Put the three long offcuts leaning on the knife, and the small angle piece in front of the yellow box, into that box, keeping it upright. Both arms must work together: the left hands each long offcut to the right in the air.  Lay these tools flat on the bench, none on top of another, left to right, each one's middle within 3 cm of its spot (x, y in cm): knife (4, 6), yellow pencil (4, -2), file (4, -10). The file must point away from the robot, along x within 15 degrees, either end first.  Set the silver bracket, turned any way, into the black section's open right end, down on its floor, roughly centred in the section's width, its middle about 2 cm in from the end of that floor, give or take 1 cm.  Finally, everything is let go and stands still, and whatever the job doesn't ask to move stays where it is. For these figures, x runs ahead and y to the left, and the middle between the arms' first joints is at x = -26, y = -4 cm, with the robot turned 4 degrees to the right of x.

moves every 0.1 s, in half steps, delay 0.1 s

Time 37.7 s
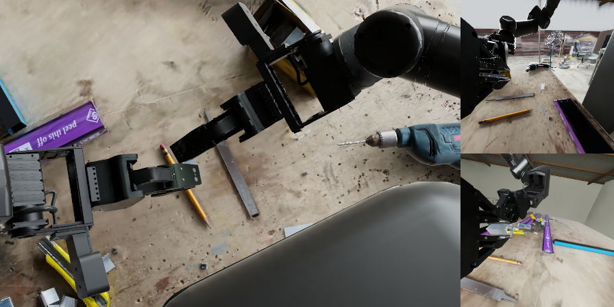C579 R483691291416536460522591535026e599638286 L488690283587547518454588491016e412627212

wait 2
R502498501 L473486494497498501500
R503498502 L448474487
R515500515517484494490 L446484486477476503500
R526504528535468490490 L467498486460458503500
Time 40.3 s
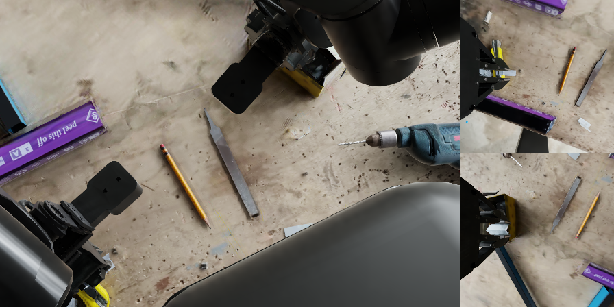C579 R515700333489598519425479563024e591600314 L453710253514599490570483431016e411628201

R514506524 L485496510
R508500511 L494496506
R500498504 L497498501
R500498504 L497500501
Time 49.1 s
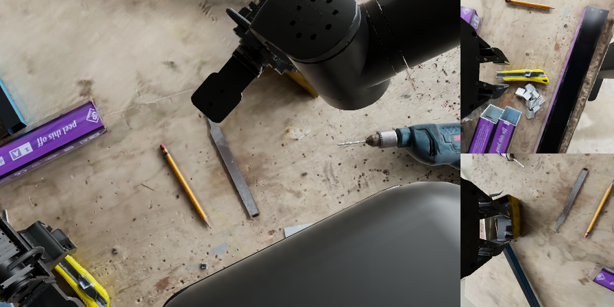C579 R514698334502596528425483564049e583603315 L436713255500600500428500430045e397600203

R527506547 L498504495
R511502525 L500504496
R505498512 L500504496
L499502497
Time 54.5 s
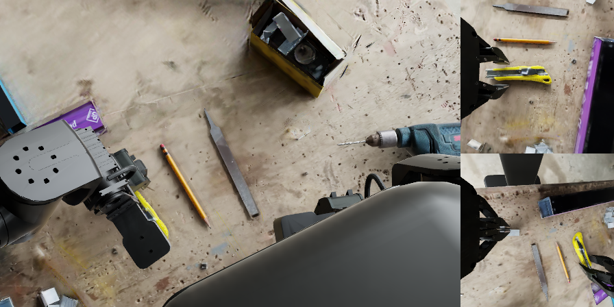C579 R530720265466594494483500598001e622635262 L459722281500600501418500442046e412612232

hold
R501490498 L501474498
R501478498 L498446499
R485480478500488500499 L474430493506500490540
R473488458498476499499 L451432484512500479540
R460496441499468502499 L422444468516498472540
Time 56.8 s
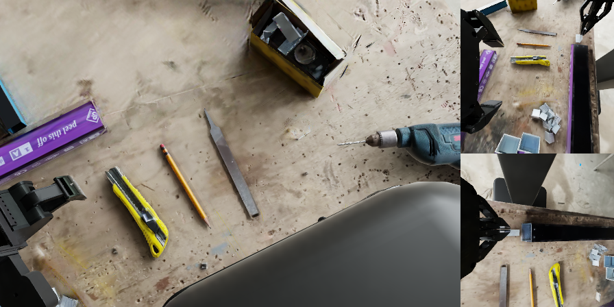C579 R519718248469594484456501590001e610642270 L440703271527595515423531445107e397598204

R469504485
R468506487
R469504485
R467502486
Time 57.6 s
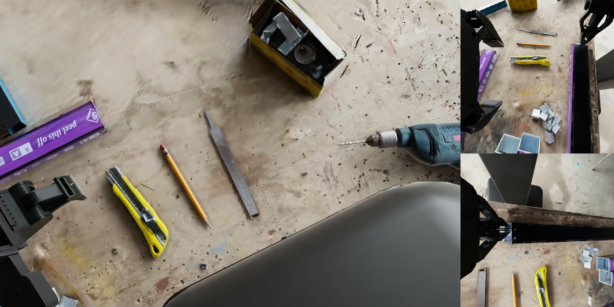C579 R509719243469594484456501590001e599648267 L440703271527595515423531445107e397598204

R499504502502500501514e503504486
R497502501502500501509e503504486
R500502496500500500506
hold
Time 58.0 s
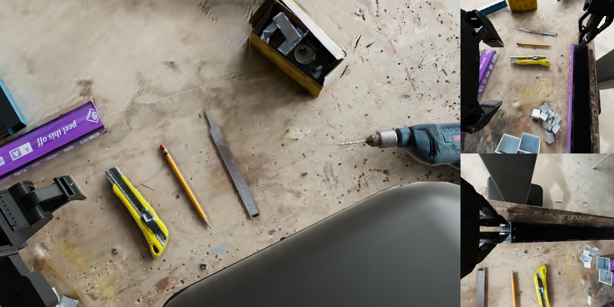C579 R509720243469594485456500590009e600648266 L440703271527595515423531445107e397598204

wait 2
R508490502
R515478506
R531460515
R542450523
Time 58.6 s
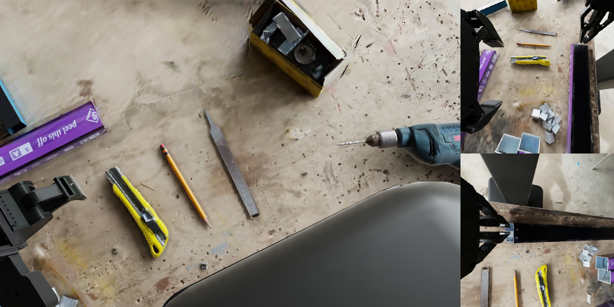C579 R511717244469594485456500590009e602647267 L440703271527595515423531445107e397598204

R562444537500500500540
R575442546500502500540
R568454542500502500540
R554466530500500500540
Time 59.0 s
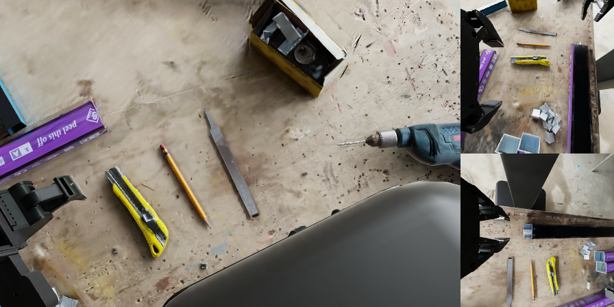C579 R523706251469594485456500590044e614638271 L440703271527595515423531445107e397598204

R528484516500500500540
R509494505500500500540e513494489
R501498498500500500528e504502489
R500500496500500500516
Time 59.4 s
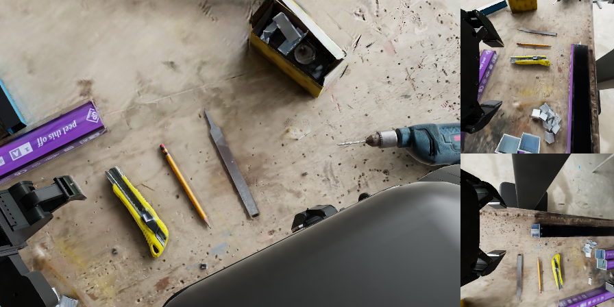C579 R528703254469594485456500590096e620633272 L440703271527595515423531445107e397598204

R501500498500500500505
hold
hold
hold
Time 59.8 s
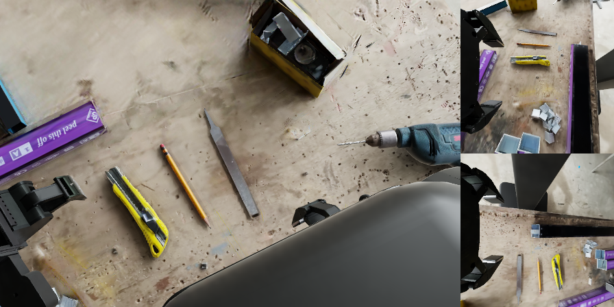C579 R528703254469594485456500590107e620633271 L440703271527595515423531445107e397598204

hold
hold
hold
hold
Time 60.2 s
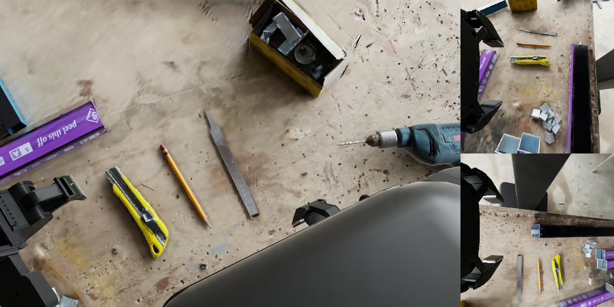C579 R529703254469594485456500590107e620633271 L440703271527595515423531445107e397598204

hold
hold
hold
hold
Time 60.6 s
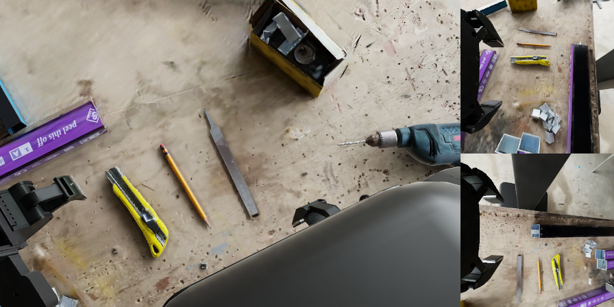C579 R529703254469594485456500590107e620633271 L440703271527595515423531445107e397598204

hold
hold
hold
hold
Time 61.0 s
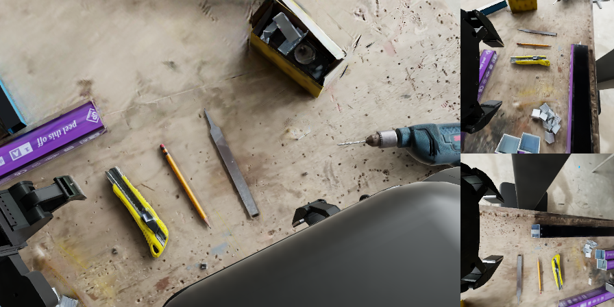C579 R529703254469594485456500590107e620633271 L440703271527595515423531445107e397598204

done
